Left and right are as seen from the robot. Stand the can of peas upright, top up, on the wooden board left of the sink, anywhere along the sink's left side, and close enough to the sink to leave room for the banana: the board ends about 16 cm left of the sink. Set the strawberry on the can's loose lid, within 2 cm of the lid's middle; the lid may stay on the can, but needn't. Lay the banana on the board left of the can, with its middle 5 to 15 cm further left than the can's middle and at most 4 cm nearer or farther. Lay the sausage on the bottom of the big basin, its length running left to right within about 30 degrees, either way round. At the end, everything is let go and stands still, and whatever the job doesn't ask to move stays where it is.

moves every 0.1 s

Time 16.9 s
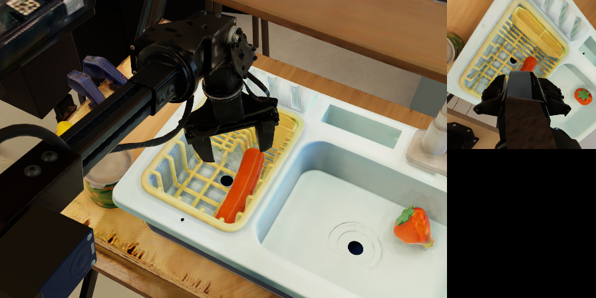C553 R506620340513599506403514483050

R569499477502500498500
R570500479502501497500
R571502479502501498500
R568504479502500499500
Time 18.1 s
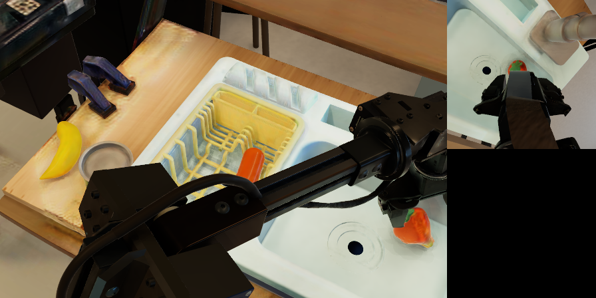C553 R552626325520598510404521480050

hold
hold
hold
hold
hold
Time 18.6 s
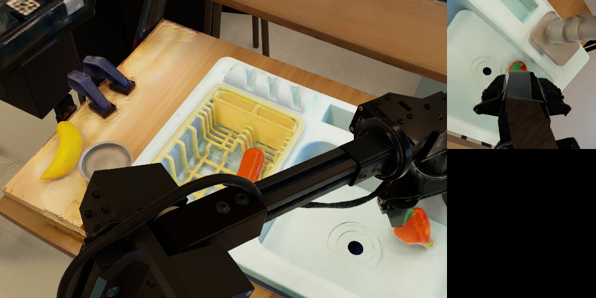C553 R552627325519598510404521480050

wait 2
R501508500
R501517500
R500525500
R500528499
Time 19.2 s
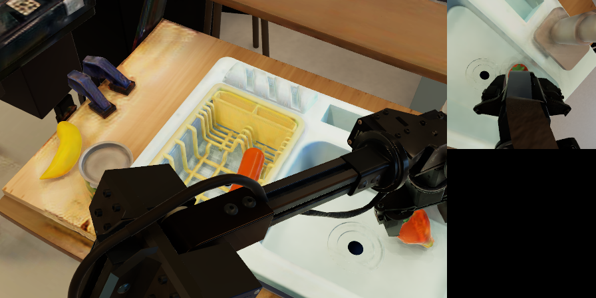C553 R553633326520597511404521480050

R500523499
R499517500
R500508501
R500503500
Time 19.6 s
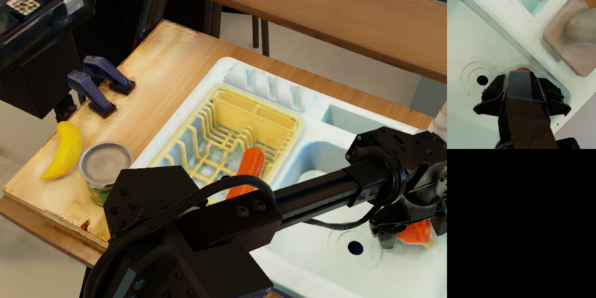C553 R553639326519598510404520480050

hold
hold
hold
R500500500500499500460
R500500500500499500460
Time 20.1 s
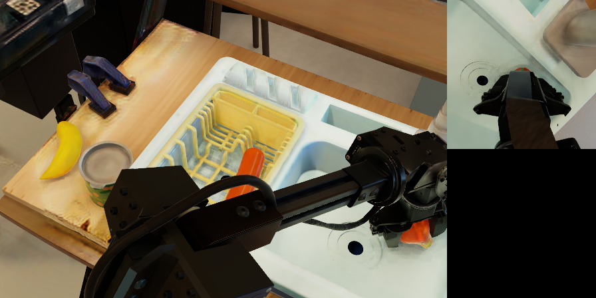C553 R553639326519598510404520479037

R500500501500500500463
R500500500500500500464
R500499500500500500464
hold
R499492499
R497486499
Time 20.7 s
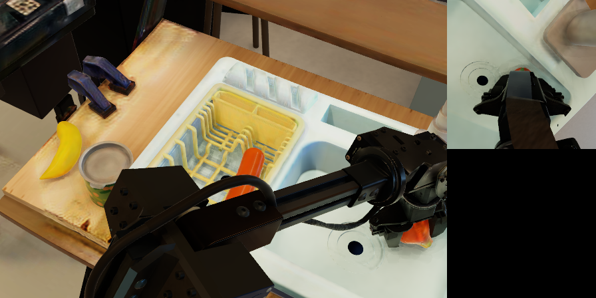C553 R553639325518598510404520479036

R490472498
R483459499
R466457504
R451460508
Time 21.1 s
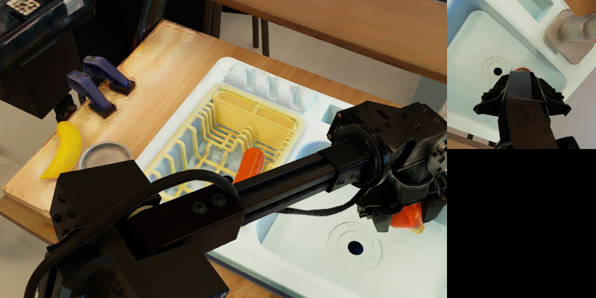C553 R544627325517598511403519482036

R439469513
R436476517500497498490
R434484517500497499490
R432489517500496499490
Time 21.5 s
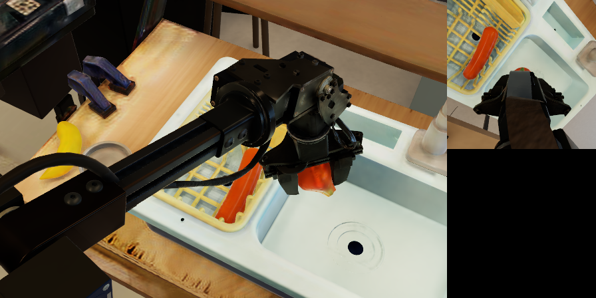C553 R520620331517598511403519483036

R433493517500496499490
R432494518500496499490
R433496517500496499490
R432498517500496499490
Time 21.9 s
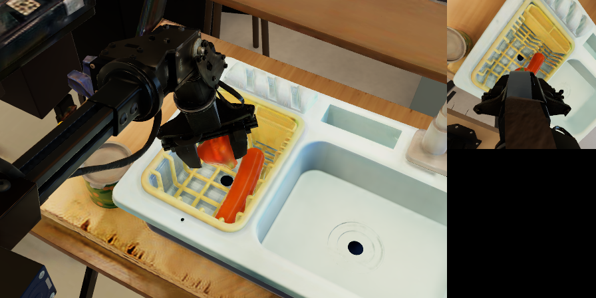C553 R494619339518598511403519484036

R432503516500495499490
R432507516499495499490
R440515514499496499490
R447523512499495499490
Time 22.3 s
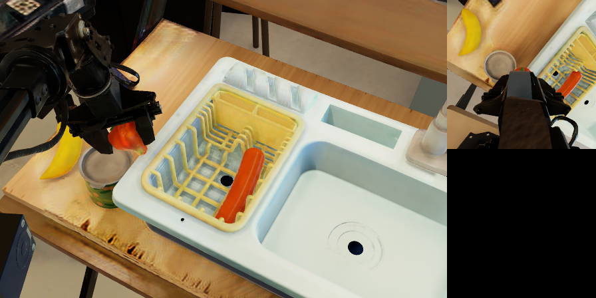C553 R470622345517598512403519483036

R468526507499496499490
R484526502499497499490
R495519500
R499514500
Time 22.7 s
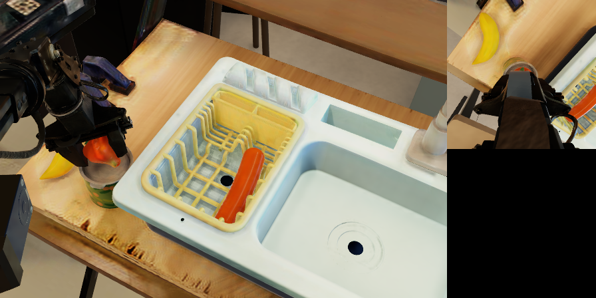C553 R463631347517598512404519480036

R501507500
R502503499
hold
hold
R501499500500500499514
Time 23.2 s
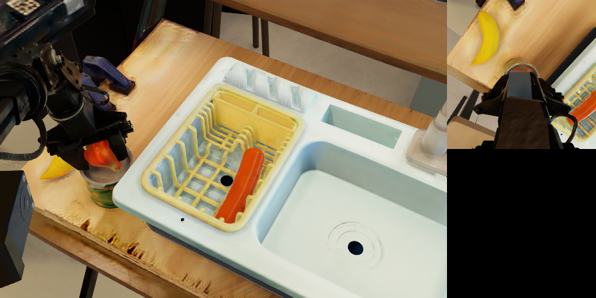C553 R463632347517598512404519480037

R501497500500500499511
R500491499500500499508
R498484498
R501472498499505499500
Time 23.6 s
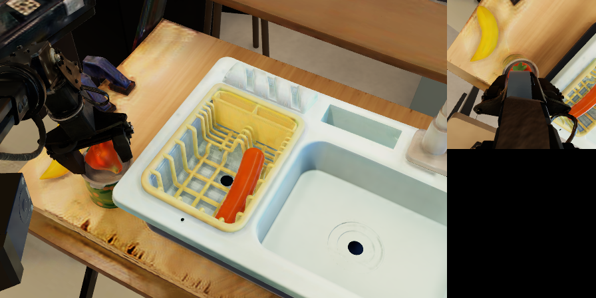C553 R464630345518598507404519481046

R504460498499509498500
R526461501498519494500
R548469501496528491500
R564481502496535488500
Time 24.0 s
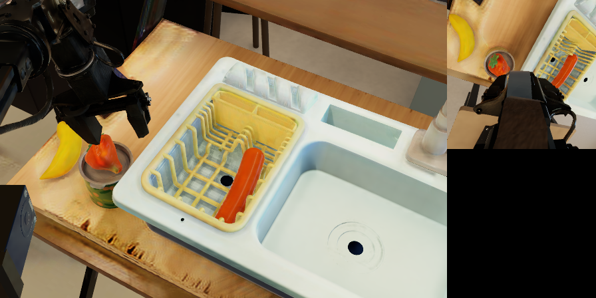C553 R474616344528596497404529508046

R574491501495539484500
R564509498495531487500
R553522496497522490500
R532522496498511494500
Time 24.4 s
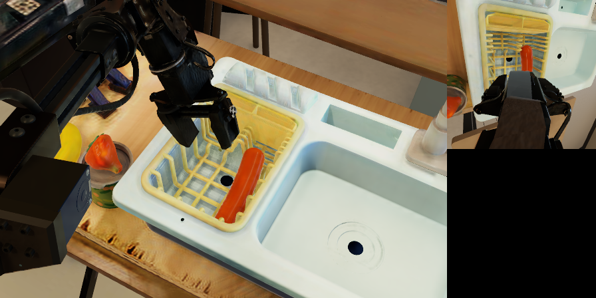C553 R497620342539589478420545540046

R517520497499504499500
R507510498
R502504498
hold
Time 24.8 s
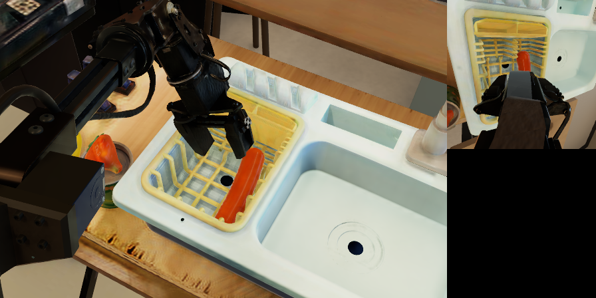C553 R500623343540589477421546541046

hold
R503508498
R505516497
R507522495
R508524494
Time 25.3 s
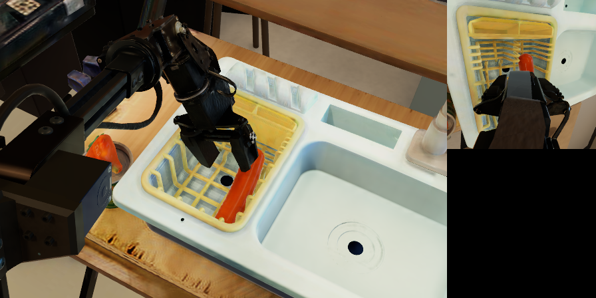C553 R501630342539589478421545542046

R507520495
R506515496
R504507498
R501504499
